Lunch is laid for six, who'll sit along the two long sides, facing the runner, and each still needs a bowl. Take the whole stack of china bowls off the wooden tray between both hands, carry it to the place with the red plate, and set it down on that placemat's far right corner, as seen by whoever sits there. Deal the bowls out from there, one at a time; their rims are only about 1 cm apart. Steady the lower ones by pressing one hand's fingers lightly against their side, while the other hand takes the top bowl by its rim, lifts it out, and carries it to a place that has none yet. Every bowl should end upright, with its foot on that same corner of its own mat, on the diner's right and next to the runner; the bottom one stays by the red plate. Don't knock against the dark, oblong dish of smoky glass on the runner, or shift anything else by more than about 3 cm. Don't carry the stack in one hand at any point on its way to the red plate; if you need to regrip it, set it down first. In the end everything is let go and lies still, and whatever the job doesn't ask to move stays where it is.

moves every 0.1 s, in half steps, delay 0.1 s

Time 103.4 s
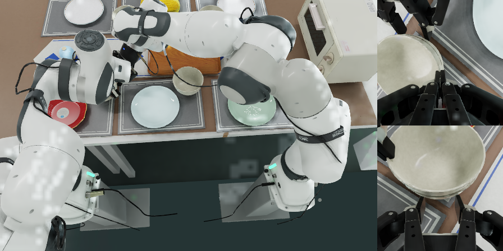C565 R429726399447574460440500580046e541627348 L429714380485597518567523429003e420628251

L490434509504500507497e519526486
L488436510502500508497
L486444509503500510497
R497500499 L484450509503500510497
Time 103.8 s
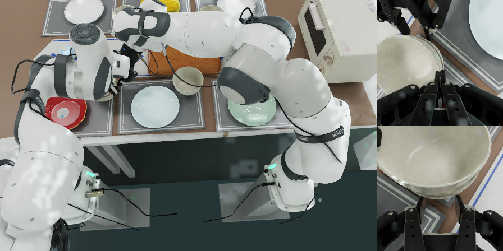C565 R428727399447574460440500580046e541627348 L430708379487598518566522429003e421631249

L482454510503498510497
L482454510503498510497
L482454508503498510497
L480456509504498511497
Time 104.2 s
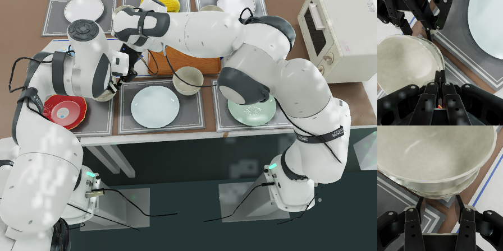C565 R428727399447574460440500580046e541628348 L430706380487598518566522428003e421631249

L480458509504498511497
L480462509504498511497
L480464509503498510497
L480468509503498510497
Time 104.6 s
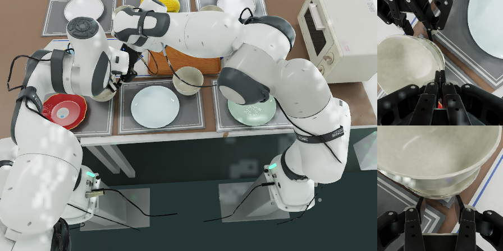C565 R428727399447574460440500580046e541628348 L430704380487598518566522428003e421631249

L480468509503498510497
L480470509504498511497
L480470509504498511497
L484474509503498510497
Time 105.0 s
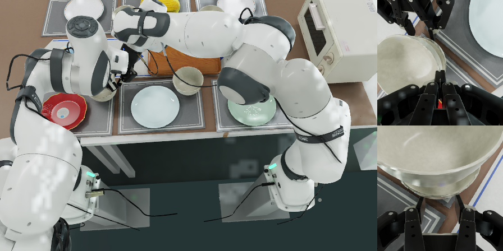C565 R428727398447574460440500580046e541628348 L429703380485597518566524428003e422632249

L489482506502498506497
L494492502
hold
hold
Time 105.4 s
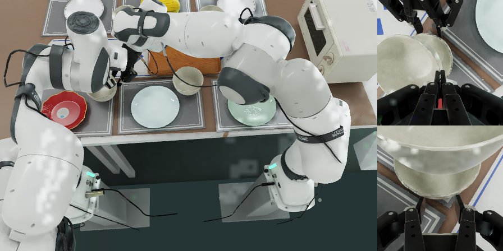C565 R428727398447574460440500580046e541628348 L427700381482597519565526429003e423632249

hold
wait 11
L477494514500508500497
L452484528500514500497
L432478545501520497497
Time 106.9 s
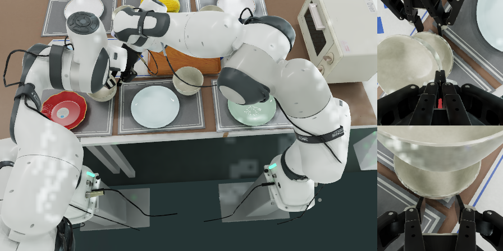C565 R428727398447574460440500580046e541628348 L424699381482596519563527427003e423632249

L422476558501522497497
L442486550499516498497
R514488510 L445494557497516499497
R530478522 L446496568497516499497
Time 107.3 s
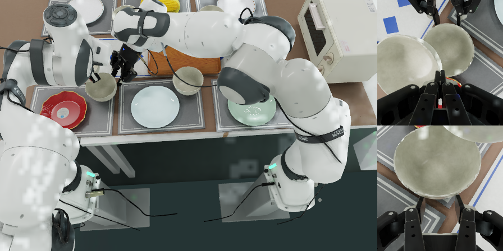C565 R428727399447574460440500580046e541627348 L415696386483596522558528424003e423629252

R544454532 L443500577497516497497
R556432539 L444502581496516495497
R557428532 L458504572496512495497
R558418525 L464502572496512495497
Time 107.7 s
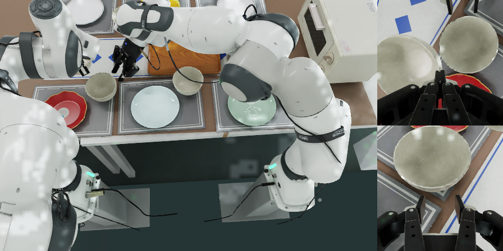C565 R432721404445574460441499581046e544625349 L406696394484596523554528420003e425623258

R559416519 L468498571497512497497
R559414515 L465496574497512497497
R559418513 L455498582497512497497
R558424511 L447500590497514497497
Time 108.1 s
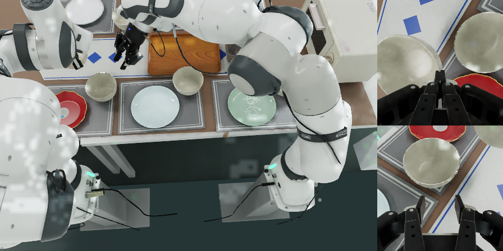C565 R436708408445573460441499581046e548621349 L401696401485596523550528418003e425616267

R548450506 L441502599496514495497
R540474500 L439502604496514495497
R532494496500498494500 L437504606496514493497
R529504493500498494500 L437504606498514492497
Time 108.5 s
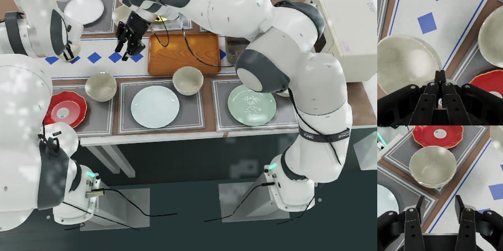C565 R439701410445573460441499581046e552618349 L392695411485596524545528415003e423609280

R527504493500498494500 L435506607498514492497
R523500495 L435506607498514494497
R518494496 L433506605498514494497
R511492496 L433506605500514494497e419460620
